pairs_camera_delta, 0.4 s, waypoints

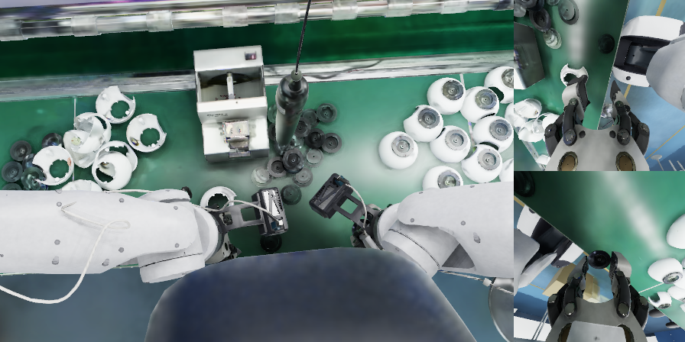R 192 106 844, -12 11 99, 65 -74 16, 40. L -44 115 803, 27 14 95, 24 95 -21, 38. Camera 904, 0 -21 -98

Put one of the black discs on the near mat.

R: position x=+41 y=-15 z=+15 rotation rx=-0.1 ry=-0.1 rz=+0.3 grip=-8 | L: position x=+32 y=+4 z=+16 rotation rx=+0.0 ry=+0.1 rz=-0.1 grip=-1
